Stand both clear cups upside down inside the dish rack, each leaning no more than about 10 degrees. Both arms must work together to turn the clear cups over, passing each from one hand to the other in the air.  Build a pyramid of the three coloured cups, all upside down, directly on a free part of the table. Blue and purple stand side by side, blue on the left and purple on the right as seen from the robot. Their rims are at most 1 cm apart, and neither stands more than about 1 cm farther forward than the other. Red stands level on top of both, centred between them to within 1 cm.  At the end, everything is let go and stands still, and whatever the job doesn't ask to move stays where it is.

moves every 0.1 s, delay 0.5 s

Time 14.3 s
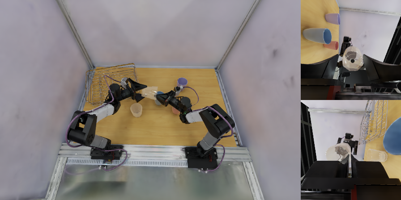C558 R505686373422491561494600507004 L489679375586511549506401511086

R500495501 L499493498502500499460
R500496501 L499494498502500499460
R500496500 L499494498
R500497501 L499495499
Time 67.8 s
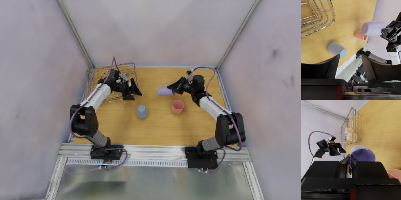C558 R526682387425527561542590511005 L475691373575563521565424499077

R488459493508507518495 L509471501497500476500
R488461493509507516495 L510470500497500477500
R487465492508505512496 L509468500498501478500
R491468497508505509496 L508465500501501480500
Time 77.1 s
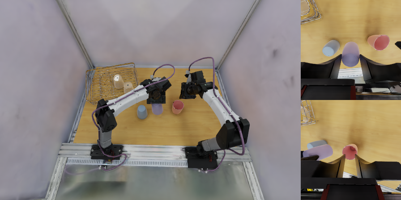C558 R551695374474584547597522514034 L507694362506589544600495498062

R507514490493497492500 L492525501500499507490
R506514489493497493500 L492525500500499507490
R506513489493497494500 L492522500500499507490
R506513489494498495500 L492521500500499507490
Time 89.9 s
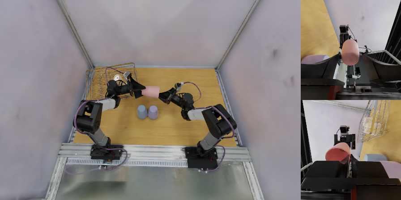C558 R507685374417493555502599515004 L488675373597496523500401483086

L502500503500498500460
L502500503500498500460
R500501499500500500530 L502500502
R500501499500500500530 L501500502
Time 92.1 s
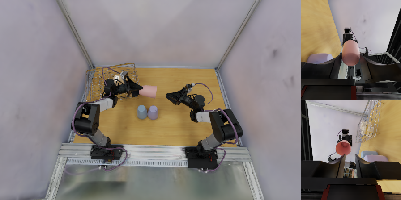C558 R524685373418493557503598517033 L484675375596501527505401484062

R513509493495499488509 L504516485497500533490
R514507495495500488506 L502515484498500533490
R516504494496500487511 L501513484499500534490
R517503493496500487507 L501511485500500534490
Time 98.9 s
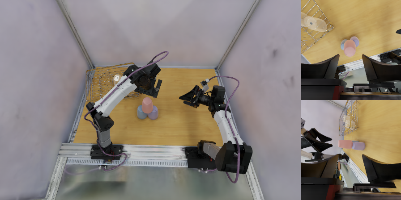C558 R546681362423532555547587516085 L493670362515590541594500466080

L490497488501501499500
L491500489503500497500
L492500491506500494500
L497493496508500492500
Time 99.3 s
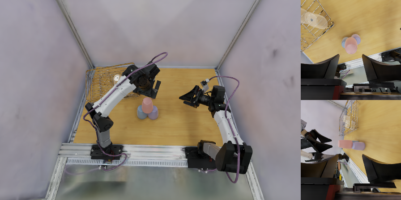C558 R546681362423532555547587516085 L491669360513591539594501466080

L502491501510500490506
L504493504510500490506
L505499505507500493505
L506499506505500496500
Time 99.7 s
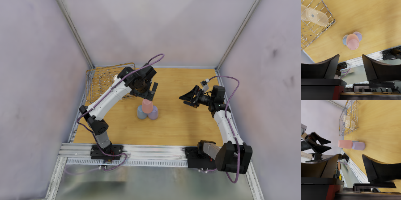C558 R546681362423532555547587516085 L487669356514591540594501466080

L508498507504500497500
L507501507
L505502505
L504502504
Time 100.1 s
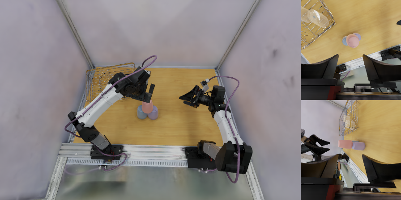C558 R546681362423532555547587516085 L484667353521586547594496465086

L503502503
L502503502
L501503501
L501503501
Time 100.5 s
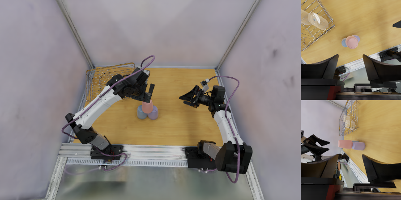C558 R546681362423532555547587516085 L485666354524584549594494465086

L501502501
L501502500
L501502500
hold
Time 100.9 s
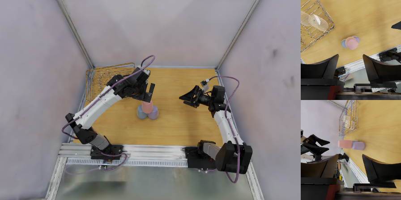C558 R546681362423532555547587516085 L486666355525583550594493465086

hold
hold
hold
hold
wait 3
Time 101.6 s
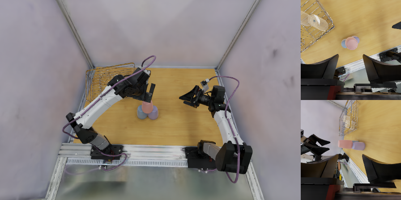C558 R546681362423532555547587516085 L486667355524583550594494465086

hold
hold
hold
hold
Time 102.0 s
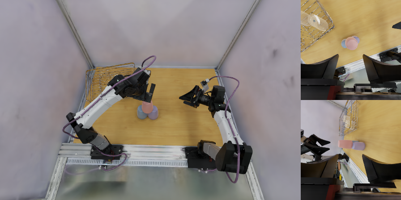C558 R546681362423532555547587516085 L486667355524583550594494465086

hold
hold
hold
hold
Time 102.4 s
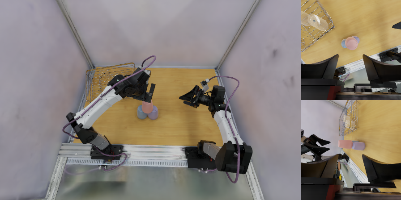C558 R546681362423532555547587516085 L486667355524583550594494465086

done
